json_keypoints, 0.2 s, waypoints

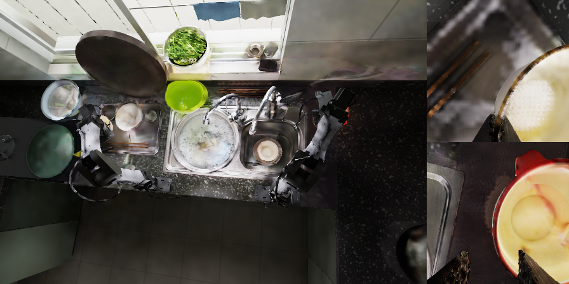R 360 -483 109, 35 -6 -93, 22 -96 15, 35. L 223 557 100, -3 41 -91, 68 68 29, 6. Camera -6 -211 1155, 20 19 -96, 9 -98 -17
{"right": {"points": [317.4, -475.9, 221.3, 353.8, -456.5, 105.3, 365.9, -510.0, 113.4]}, "left": {"points": [226.5, 507.1, 209.4, 231.9, 565.3, 103.8, 214.5, 547.9, 96.4]}}

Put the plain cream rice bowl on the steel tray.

{"right": {"points": [316.1, -478.7, 219.0, 351.8, -458.5, 102.9, 362.3, -512.7, 110.0]}, "left": {"points": [223.3, 513.5, 202.1, 223.3, 575.9, 99.1, 210.5, 562.0, 92.6]}}
